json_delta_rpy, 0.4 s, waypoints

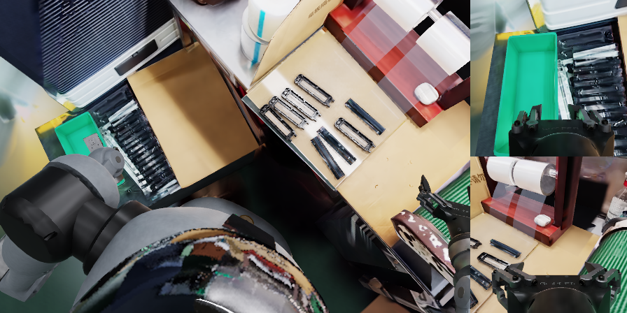R 411 -335 156, 76 23 -61, 27 -96 -3, 102. L 81 531 -273, 9 41 -91, 86 -49 -14, 46. Camera 82 20 998, 17 10 -98, 50 -87 0

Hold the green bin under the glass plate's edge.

{"left": {"position": {"x": 4.6, "y": 12.7, "z": -29.9}, "rotation": {"roll": 0.0, "pitch": -0.1, "yaw": 0.0}, "grip": 0.44}}
